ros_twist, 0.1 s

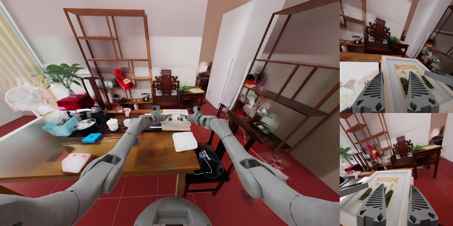R 801 -125 110, 84 33 -43, 23 -94 -27, 90. L 804 53 110, 82 -38 -43, -27 -92 28, 91. Base. Camera 45 25 632, 84 0 -55, 0 -100 0

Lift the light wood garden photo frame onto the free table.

right_twist: {linear: {x: -0.050, y: 0.023, z: -0.007}, angular: {x: -0.02, y: -0.01, z: -0.01}}
right_gripper: {position: 0.089}
left_twist: {linear: {x: -0.055, y: 0.022, z: -0.007}, angular: {x: 0.00, y: 0.00, z: 0.00}}
left_gripper: {position: 0.089}
cmd_vel: {linear: {x: 0.000, y: 0.000}, angular: {z: 0.00}}
